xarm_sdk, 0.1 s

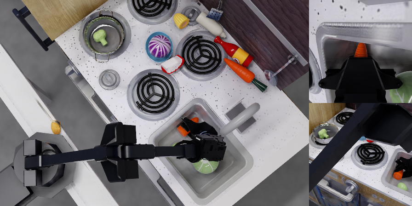R 346 -143 -48, -1 51 -86, 4 -86 -51, 27. Camera 191 -192 1027, 11 14 -98, 79 -61 0
arm.set_servo_cartesian([346.2, -143.2, -48.2, -149.1, -0.8, 2.5])
arm.set_gripper_position(405)

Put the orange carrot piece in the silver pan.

arm.set_servo_cartesian([343.0, -146.9, -28.2, -154.6, -6.5, 0.2])
arm.set_gripper_position(0)
